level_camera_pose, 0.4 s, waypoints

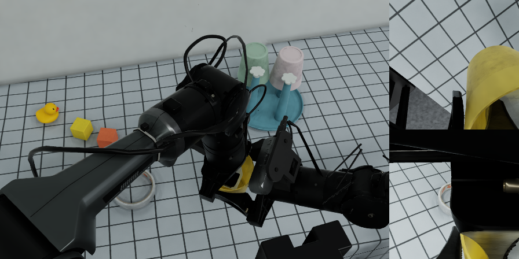R 55 552 322, -83 40 40, 38 -13 92, 72. L 55 548 322, 15 98 13, 42 -18 89, 26. Camera 730, 0 80 60, 100 0 0
R514638331417540540538487592072 L514637330515598513542482589026

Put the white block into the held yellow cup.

R514638331417540540538487592065 L514637330514598513542482589038
